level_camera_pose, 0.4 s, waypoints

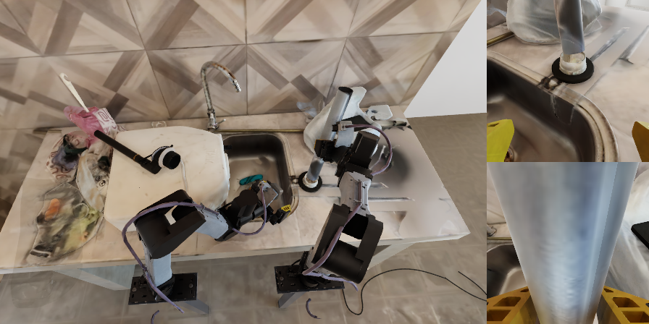R 262 703 545, -24 43 87, 97 19 17, 42. L 97 820 400, 75 34 56, 60 0 -80, 93. Camera 908, -2 83 55, 100 3 0
R566676386476543587597519517042 L524705350575534556560500420093

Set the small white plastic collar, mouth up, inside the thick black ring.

R566682387476543587597519517000 L524705350576534556559500420094
